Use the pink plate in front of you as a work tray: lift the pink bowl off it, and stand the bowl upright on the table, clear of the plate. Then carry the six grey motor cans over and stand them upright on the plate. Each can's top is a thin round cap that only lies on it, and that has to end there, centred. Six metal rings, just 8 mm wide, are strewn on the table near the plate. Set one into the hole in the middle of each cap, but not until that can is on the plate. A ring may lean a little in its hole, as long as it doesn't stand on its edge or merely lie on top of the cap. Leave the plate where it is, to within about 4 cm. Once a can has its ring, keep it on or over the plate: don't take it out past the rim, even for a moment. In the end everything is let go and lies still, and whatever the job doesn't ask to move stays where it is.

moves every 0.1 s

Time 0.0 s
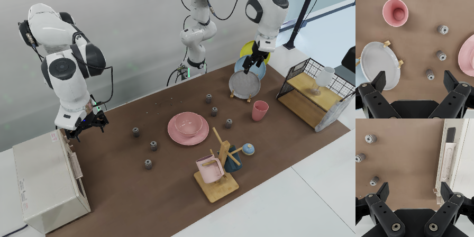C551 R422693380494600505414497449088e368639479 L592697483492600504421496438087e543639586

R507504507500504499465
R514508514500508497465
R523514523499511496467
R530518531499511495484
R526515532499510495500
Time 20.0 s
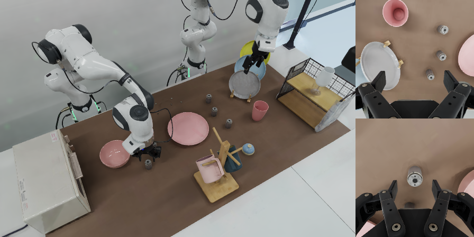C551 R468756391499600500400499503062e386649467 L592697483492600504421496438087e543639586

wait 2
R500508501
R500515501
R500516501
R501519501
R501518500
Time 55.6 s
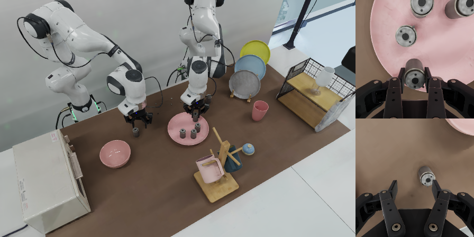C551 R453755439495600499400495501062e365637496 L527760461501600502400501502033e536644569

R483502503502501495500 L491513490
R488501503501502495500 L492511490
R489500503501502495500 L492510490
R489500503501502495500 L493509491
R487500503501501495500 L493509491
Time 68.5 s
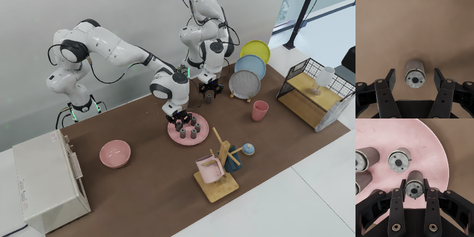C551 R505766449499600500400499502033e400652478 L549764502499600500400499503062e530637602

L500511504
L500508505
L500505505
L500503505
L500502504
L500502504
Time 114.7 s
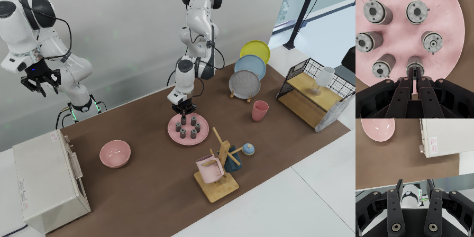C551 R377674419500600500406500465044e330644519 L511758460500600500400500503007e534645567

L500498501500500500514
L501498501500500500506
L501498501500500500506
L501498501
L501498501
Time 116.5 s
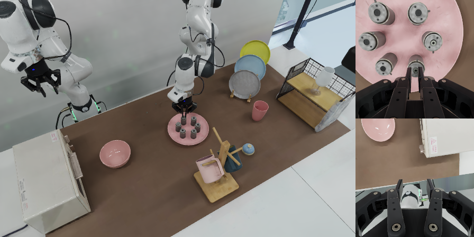C551 R377674419500600500406500465044e330644519 L511756460501600499400501503012e533644569

L499502501501500501486
L499504501501500501488
L499506501
L499507500
L498508499
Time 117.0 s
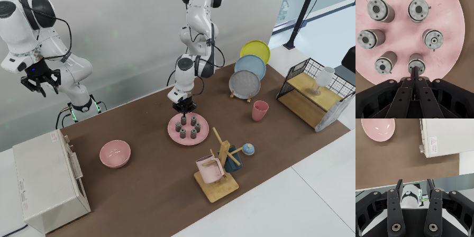C551 R377674419500600500406500465044e330644519 L512757461501600500400501503000e533644569

L498507498
L498506497
L498505496
L498504495
L498504495
L498504495
L498504495
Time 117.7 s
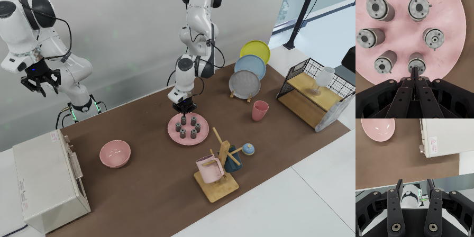C551 R377674419500600500406500465044e330644519 L512757461501600500400501503000e533644569

L498504496
L498503497
L498502498
L498500498
L498500498
L498500498
L498500498
L498500498
L499500499
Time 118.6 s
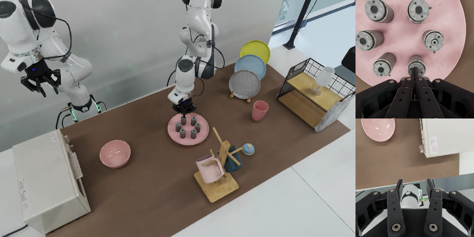C551 R377674419500600500406500465044e330644519 L511758460500600500400500503000e534644568

hold
hold
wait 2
L499493501
L499485501
L499480514
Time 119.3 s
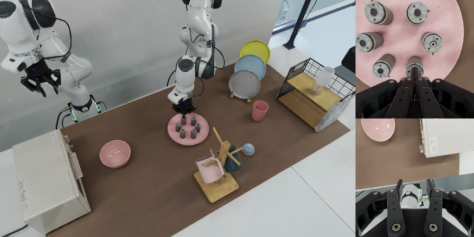C551 R377674419500600500406500465044e330644519 L511757459499600499400499503000e533644569

L499477529
L499479545
L501482558
L503485565500500497500
L505491568499500496500
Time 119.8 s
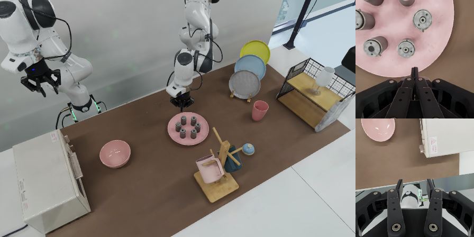C551 R377674419500600500406500465044e330644519 L508754470497600502400497503000e531641577

L506495568499499496500
L506499565498499497500
L505506560497500497500
L505511554497500497500
L505513547497500497500
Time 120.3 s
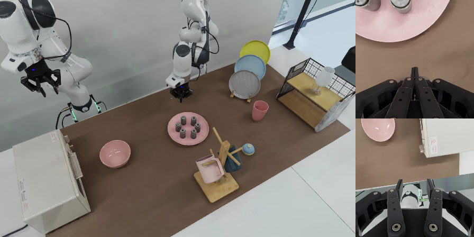C551 R377674419500600500406500465044e330644519 L507757488498600503400498503000e528638592

L505509536497500498500
L505508529497500498525
L505507525497500498525
L505507523497500498523
L504505521497500498511
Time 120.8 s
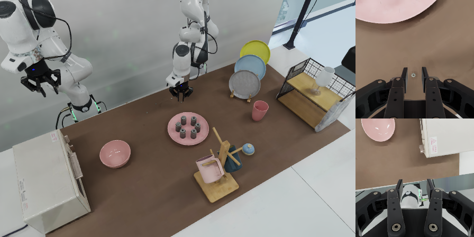C551 R377674419500600500406500465044e330644519 L507762495499600503400499503025e527638596

L504503520497500498500
L504500517497500498500
L504499517497500498500
L504499517497499498500
L504500517497499499500
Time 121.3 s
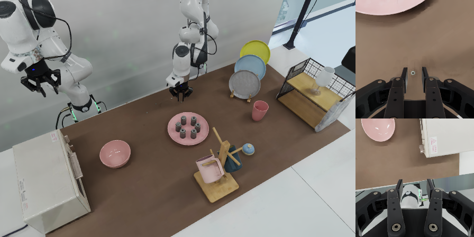C551 R377674419500600500406500465044e330644519 L507765498499600503400499503025e527638596

L504500517497499499500
L504498515497500498500
L505496513497500498500
L504494512497500498500
L504494511497500498500
L504494511497500498500
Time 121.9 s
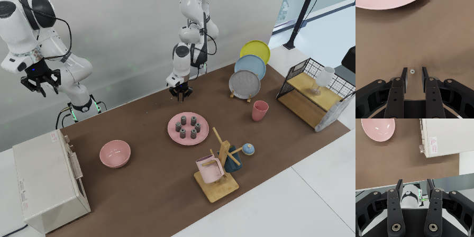C551 R377674419499600500406500465044e330644519 L507766499498600502400498503025e527638597

L504494511497500498500
L504494509497500498500
L504493506497500499500
L502494503
L501496500
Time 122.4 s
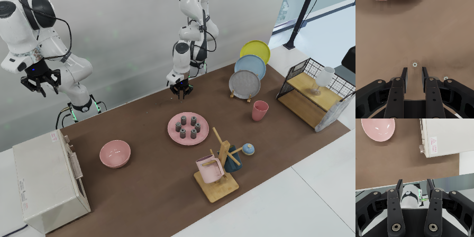C551 R377674419499600500406500465044e330644519 L508765502500600500400500503025e526638602

L500499498
L499501497
L499502497
L499503498
L499503498
L499503498
L499503498
L499503498
L499502498
L499502497
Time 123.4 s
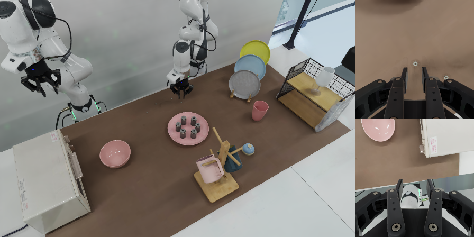C551 R377674419499600500406500465044e330644519 L508765503500600499400500503025e526638603

L499501497
L499499497
L500498497
L500498498
hold
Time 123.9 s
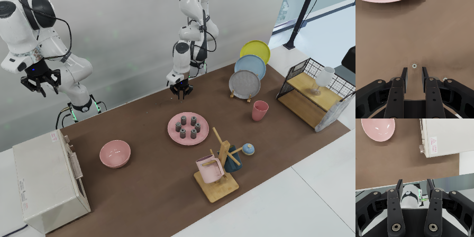C551 R377674419499600500406500465044e330644519 L507765502500600499400500503025e526638602

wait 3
L501507502
L501513503
L501518503
L502516502
L502516502
